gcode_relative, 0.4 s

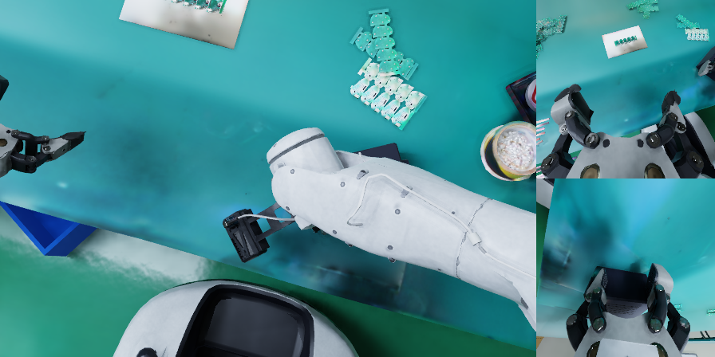R 353 -18 33, -1 0 -100, 73 68 0, 70. L 359 340 213, 78 -23 -58, -28 -96 0, 120. Camera 243 5 921, 15 4 -99, 27 -96 0

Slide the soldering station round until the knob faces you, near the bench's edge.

T1 G91 G1 X29.3 Y-9.7 Z1.2 A0.0 B0.0 C-13.0 S70.0
